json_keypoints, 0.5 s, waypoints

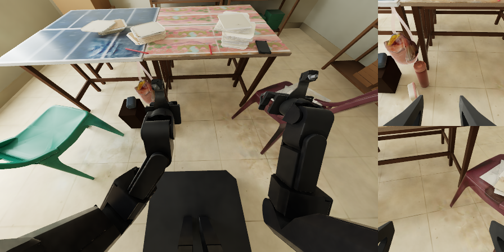R 508 -321 86, 86 -19 -47, -21 -98 0, 99. L 481 103 98, 90 3 -44, 3 -100 -1, 37. Base. Camera 218 24 405, 48 0 -88, -2 -100 -1
{"right": {"points": [404.7, -299.0, 142.9, 520.7, -263.1, 86.1, 495.6, -379.7, 86.4]}, "left": {"points": [373.8, 99.4, 151.4, 482.2, 74.7, 98.0, 480.3, 131.8, 98.2]}, "base": [0.0, 0.0, 0.000]}

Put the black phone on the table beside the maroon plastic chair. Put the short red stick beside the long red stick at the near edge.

{"right": {"points": [406.1, -299.4, 144.2, 521.5, -263.0, 86.6, 496.8, -379.7, 86.8]}, "left": {"points": [372.9, 99.2, 151.1, 481.5, 74.8, 98.0, 479.3, 131.8, 97.9]}, "base": [24.0, -5.4, -0.007]}
